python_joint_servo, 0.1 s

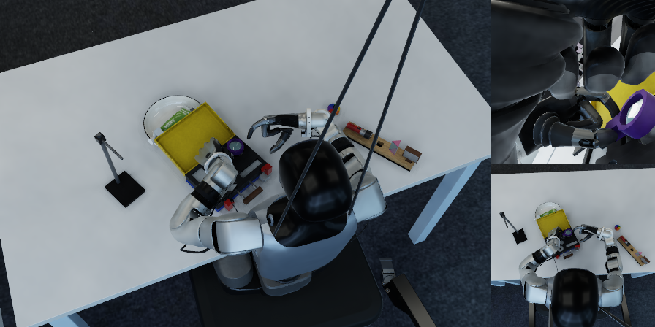R joints -33 -20 19 44 10 -38 58, 291 -10 129, -68 73 -3, 71 67 23, 56, tips -36 61 134, -34 132 131, -32 75 77, -47 78 73, -57 80 60. L joints -28 31 -43 -19 -18 78 19, 335 75 56, 25 -67 -70, 89 44 -10, 15, tips 14 81 129, 12 110 128, 14 82 77, 29 84 75, 42 84 66. Camera -418 243 1305, 49 -14 -86, -28 -96 0
right.servo_j([-0.570, -0.356, 0.326, 0.766, 0.167, -0.668, 1.016])
right.gripper.move(0.056)
right.move_thumb(-0.036, 0.061, 0.134)
right.move_index(-0.034, 0.132, 0.131)
right.move_middle(-0.032, 0.075, 0.077)
right.move_ring(-0.047, 0.078, 0.073)
right.move_little(-0.057, 0.080, 0.060)
left.servo_j([-0.492, 0.542, -0.750, -0.334, -0.315, 1.364, 0.335])
left.gripper.move(0.015)
left.move_thumb(0.014, 0.081, 0.129)
left.move_index(0.012, 0.110, 0.128)
left.move_middle(0.014, 0.082, 0.077)
left.move_ring(0.029, 0.084, 0.075)
left.move_little(0.042, 0.084, 0.066)

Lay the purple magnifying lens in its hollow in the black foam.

right.gripper.move(0.060)
right.move_index(-0.035, 0.132, 0.131)
left.servo_j([-0.482, 0.536, -0.746, -0.333, -0.312, 1.363, 0.346])
left.gripper.move(0.000)
